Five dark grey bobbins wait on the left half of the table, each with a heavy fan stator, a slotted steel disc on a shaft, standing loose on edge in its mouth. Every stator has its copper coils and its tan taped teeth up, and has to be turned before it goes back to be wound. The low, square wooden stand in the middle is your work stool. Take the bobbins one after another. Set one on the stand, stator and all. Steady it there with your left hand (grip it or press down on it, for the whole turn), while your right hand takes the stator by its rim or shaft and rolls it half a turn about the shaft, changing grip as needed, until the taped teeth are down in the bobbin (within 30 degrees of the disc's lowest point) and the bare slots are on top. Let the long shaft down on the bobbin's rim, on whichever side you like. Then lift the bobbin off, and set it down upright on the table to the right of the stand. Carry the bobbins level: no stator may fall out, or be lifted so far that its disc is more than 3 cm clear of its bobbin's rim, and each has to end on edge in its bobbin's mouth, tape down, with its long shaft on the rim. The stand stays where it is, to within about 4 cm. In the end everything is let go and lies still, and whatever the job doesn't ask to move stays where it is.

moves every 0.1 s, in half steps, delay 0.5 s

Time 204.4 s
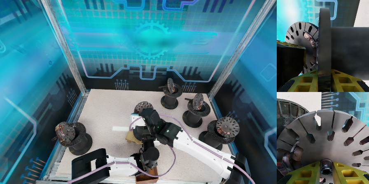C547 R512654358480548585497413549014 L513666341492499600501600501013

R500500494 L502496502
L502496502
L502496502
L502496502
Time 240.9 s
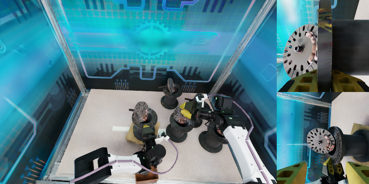C547 R558639352416530545536593506046 L512665342479500598500600499013

L486464499507490482490
L484466501507490478490
L486470501507492476490
L486478501507492480490
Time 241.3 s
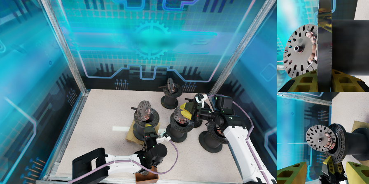C547 R558639351415530544535594504046 L514664342483501599491600497013

L490492501505496486490
L498504502502498492490
L506512504
L512516503498508506490
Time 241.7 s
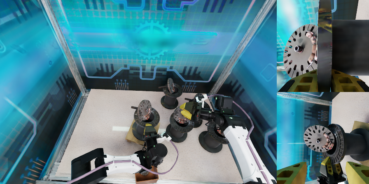C547 R558639351415530544535594504046 L514661342483501598490599498013

L514514503497508510490
L514514503497508510490
L512514503497508510490
L510514503497506510490
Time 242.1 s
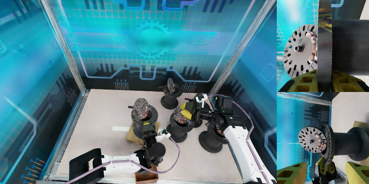C547 R558639351415530544535594504046 L511657341477499597502600501013

L508512502498504508490
L504510502498502506490
L500510500
L498508500
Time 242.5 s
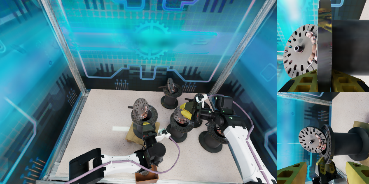C547 R558639351415530544535594504046 L511657341477499597502600501013

L496508500
L496508500
L498508498
L496508498
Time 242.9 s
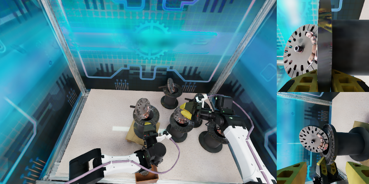C547 R558639351415530544535594504046 L513657342481500598499600500013

L496508500
L496508500
L498508498
L496508500
L496504498
L496502500
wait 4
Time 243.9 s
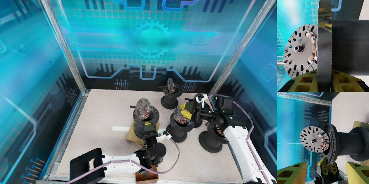C547 R558639351415530544535594504046 L513658342481500598498600500013

L509488487500504498490
L521478475500510498490
L539464452500518500490
L558448432500526498490
L581436409500536496490
L594422398502540494490
L602424392501542488490
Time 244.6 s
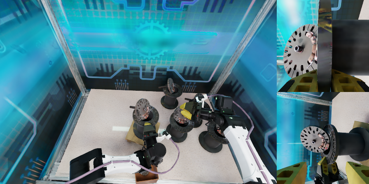C547 R558639351415530544535594504046 L512659341480500598498600500013

L604434392501540488490
L604468398500536492490
L608504401500534498490
L599548416500530502490
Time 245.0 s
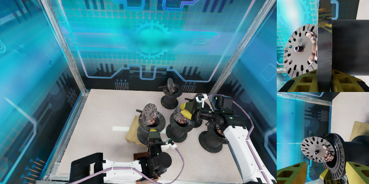C547 R558639351415529544535594505046 L521658331493500600493600499013

L590574425500528502490
L567574446500522498490
L548562461499518490490
L527542476497512486490
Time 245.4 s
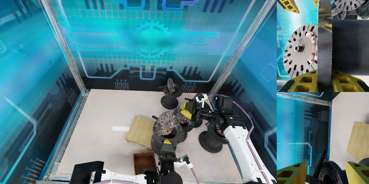C547 R558639351415529544535594505046 L537652313513499599500600501013

L511532487497506482490
L502522494497502484490
L500520496497502484490
L500518496497502488490
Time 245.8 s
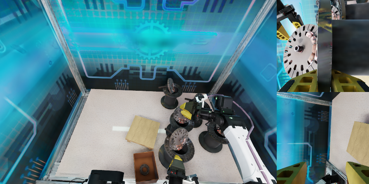C547 R558639351415530544535594505046 L549668301526501597491600502013

L500516496497502488490
L502516496499502488490
L502516496499502488490
L500516496499502490490
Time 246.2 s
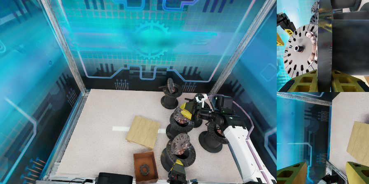C547 R558639351415530544535594505046 L551676300529501596493600501013

L500514496500502494490
L500508496498502494490
L502510496
L504512496
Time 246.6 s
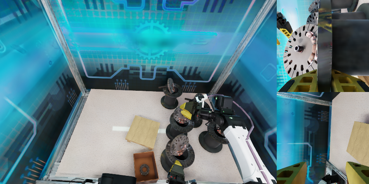C547 R558639351415530544535594505046 L551680300529500596495600501013

L504516496
L504514496
L504514496
L506512494
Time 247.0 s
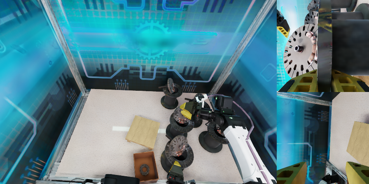C547 R558639351415530544535594505046 L551682300528500596498600501013

L506512494
L506512496
L506512494500506502490
L506512494500506502490
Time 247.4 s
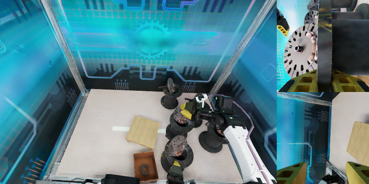C547 R558639351415530544535594505046 L551683300527500596499600500013

L506510496500506504490
L506510496500506504490
L504510496500504504490
L504510496500504504490
L504510496
L504510496
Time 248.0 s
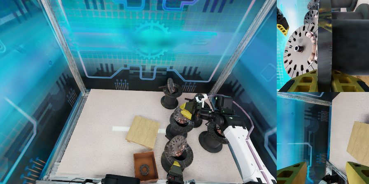C547 R558639351415530544535594505046 L550683300527500596500600500013

L504508496
L504508496
L504508496
L504508496
L504508496
L504508498
L504508498
L504508498
L504508498
L504508498
L504506498
L504506498
L504506498
L504506498
L504506498
L504506498
L502506498
L502506498
L502506498502502504530
L502506498502502504530
L498504502502500504523
L481506517502486504500
L475506524502482506500
L475504522502482504500
L472500506500488504500
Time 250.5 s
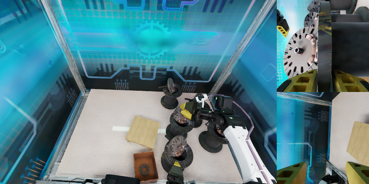C547 R558639351415530544535594505046 L552683298532500595501600500030

L471498488500494502500
L470496464500502502500
L473486446500508498500
L476478439500510496500
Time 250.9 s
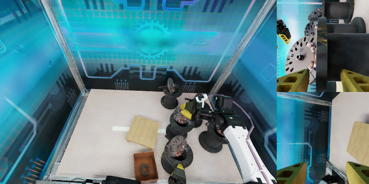C547 R558639351415530544535594505046 L554684296537500593501600500041

L481478443500510496500
L486476465
L489468487498498492500
L492464496497496490500
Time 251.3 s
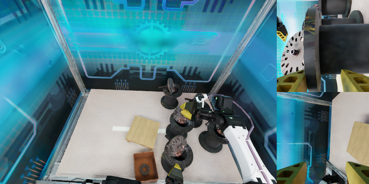C547 R558639351415530544535594505046 L551687296535500594498600501042

L492464498498496492500
L492464500498496492500
L492464500498496492500
L492470500498496492500
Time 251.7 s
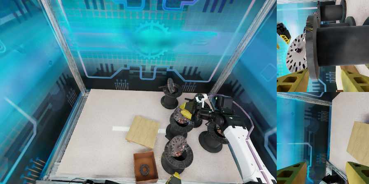C547 R558639351415530544535594505046 L549688287542500591495600502042

L494482500
L498498498
L500504498
L500502498
L502502498
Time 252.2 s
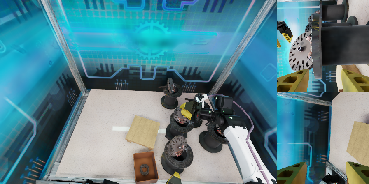C547 R558639351415530544535594505046 L548685288541500591498600501042

hold
hold
hold
hold
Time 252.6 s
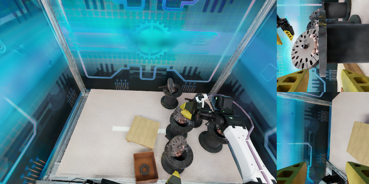C547 R558639351415530544535594505046 L548684288539500592499600501042

hold
hold
hold
hold
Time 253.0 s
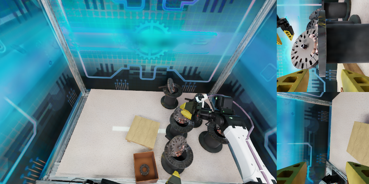C547 R558639351415530544535594505046 L548684288539500592499600501042

hold
hold
hold
hold
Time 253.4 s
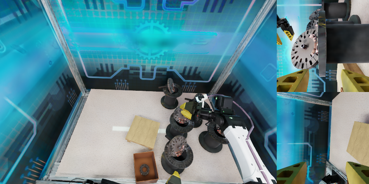C547 R558639351415530544535594505046 L548684288540500592499600501042

hold
hold
hold
hold
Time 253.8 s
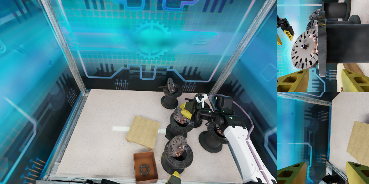C547 R558639351415530544535594505046 L548684288540500592499600501042

done
